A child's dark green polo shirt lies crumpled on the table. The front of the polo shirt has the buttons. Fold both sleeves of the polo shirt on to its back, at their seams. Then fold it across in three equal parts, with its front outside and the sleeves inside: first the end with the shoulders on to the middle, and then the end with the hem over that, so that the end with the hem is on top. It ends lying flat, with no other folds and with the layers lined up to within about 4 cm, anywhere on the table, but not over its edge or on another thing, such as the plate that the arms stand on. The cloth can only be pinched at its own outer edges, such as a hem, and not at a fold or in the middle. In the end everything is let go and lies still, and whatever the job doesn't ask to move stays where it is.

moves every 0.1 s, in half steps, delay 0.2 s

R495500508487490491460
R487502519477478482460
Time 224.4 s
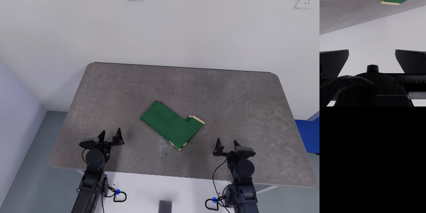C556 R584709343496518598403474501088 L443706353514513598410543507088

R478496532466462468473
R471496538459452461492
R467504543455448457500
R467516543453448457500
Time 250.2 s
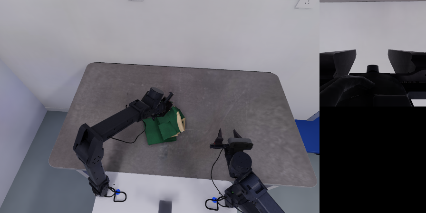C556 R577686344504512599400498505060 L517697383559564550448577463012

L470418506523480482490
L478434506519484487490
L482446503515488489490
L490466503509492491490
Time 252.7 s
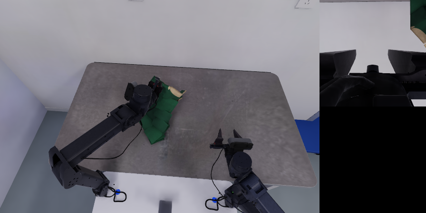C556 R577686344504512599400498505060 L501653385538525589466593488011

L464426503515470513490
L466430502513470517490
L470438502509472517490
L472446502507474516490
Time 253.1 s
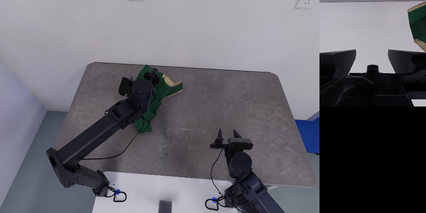C556 R577686344504512599400498505060 L494634386517514598462592494011

L478458502505478514490
L482468501503482514490
L488478501501486512490
L492486501499490510490
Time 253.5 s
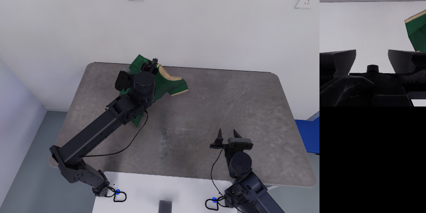C556 R577686344504512599400498505060 L490624386503509600457590493011

L498498500498494506490
L502506500
L504508502
L504508502
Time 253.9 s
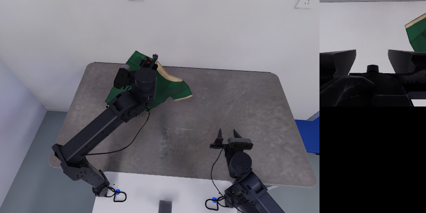C556 R577686344504512599400498505060 L488620386496507600455589492011

L504508502
L504506502
L504506502
L504506502
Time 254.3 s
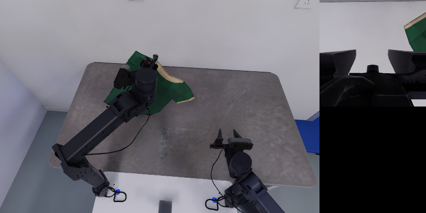C556 R577686344504512599400498505060 L488620386496507600454589492011

hold
hold
hold
hold
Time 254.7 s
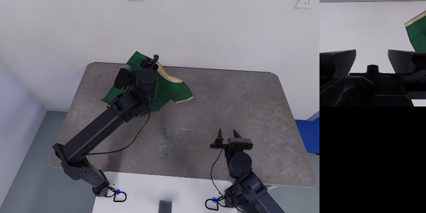C556 R577686344504512599400498505060 L488621386496508600454588491011

hold
hold
hold
hold
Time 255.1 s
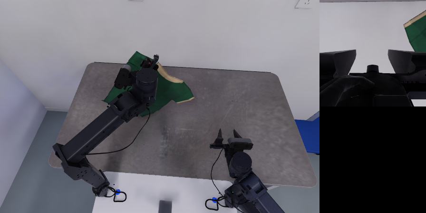C556 R577686344504512599400498505060 L488621386496508600454588491011

hold
hold
hold
hold
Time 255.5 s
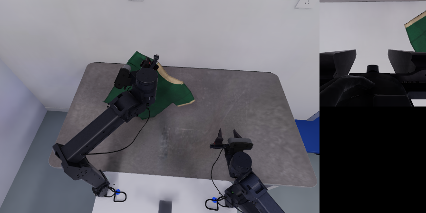C556 R577686344504512599400498505060 L488621386496508600454588491011

hold
hold
hold
hold
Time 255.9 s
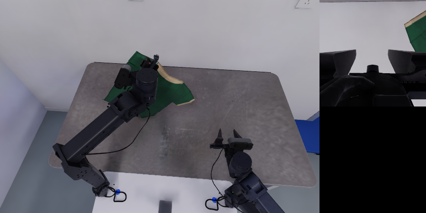C556 R577686344504512599400498505060 L488621386496508600454588491011

hold
hold
hold
hold
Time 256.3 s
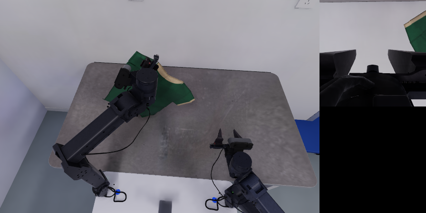C556 R577686344504512599400498505060 L488621386496508600454588491011

hold
hold
hold
hold
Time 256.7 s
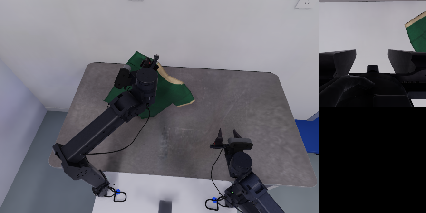C556 R577686344504512599400498505060 L488621386496508600454588491011

hold
hold
hold
hold
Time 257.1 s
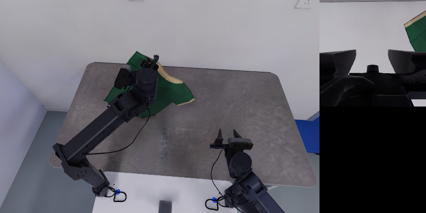C556 R577686344504512599400498505060 L488621386496508600454588491011

hold
hold
hold
hold
